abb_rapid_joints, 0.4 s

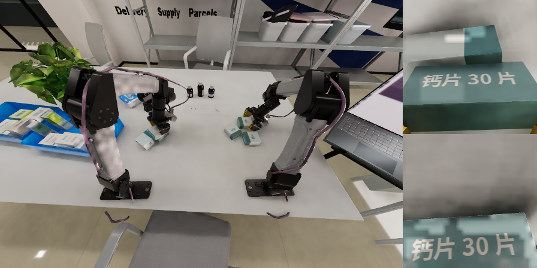R joints -11 122 84 -62 -29 78, 365 -300 23, -4 51 -86, -100 1 5, 93. L joints -23 116 87 -81 -7 21, 285 215 62, -25 24 -94, -70 -72 0, 64. Camera -89 -3 547, 58 -2 -82, -2 -100 1
T_ROB_R: MoveAbsJ [-11.3,121.6,84.5,-61.8,-29.2,77.8], vmax, fine, tool0;
T_ROB_R: g_MoveTo 93.1;
T_ROB_L: MoveAbsJ [-22.6,116.0,87.2,-80.5,-7.2,20.5], vmax, fine, tool0;
T_ROB_L: g_MoveTo 63.5;

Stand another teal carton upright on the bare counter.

T_ROB_R: MoveAbsJ [-12.6,119.5,89.1,-68.9,-27.8,74.6], vmax, fine, tool0;
T_ROB_R: g_MoveTo 93.6;
T_ROB_L: MoveAbsJ [-23.9,111.2,88.9,-78.6,-5.9,14.9], vmax, fine, tool0;
T_ROB_L: g_MoveTo 52.5;
